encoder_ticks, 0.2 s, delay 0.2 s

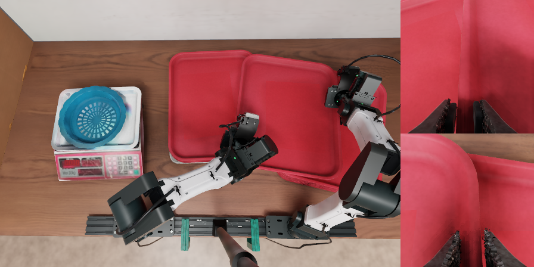R joints -20 103 64 -7 -3 -14, 449 -410 117, 66 -20 -73, -14 -98 14, 15. L joints -62 101 64 -17 -44 -30, 307 -55 148, 82 -3 -57, -17 -97 -20, 13. Camera 32 45 916, 31 2 -95, 1 -100 -2
1817,3225,2780,1966,2010,1885,15,1340,3195,2774,1854,1546,1701,13

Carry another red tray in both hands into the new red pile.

1697,3203,2809,1968,1940,1813,0,1280,3314,2945,1799,1502,1664,0
